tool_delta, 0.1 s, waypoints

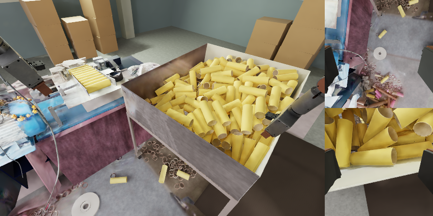R 453 502 433, 0 96 28, 78 -18 60, 72. L -413 282 444, 4 95 32, 75 19 -64, 72. Base. Camera 626, -1 66 75, 100 1 0

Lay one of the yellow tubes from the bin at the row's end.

R500500500500500500500 L500500500 B520500478
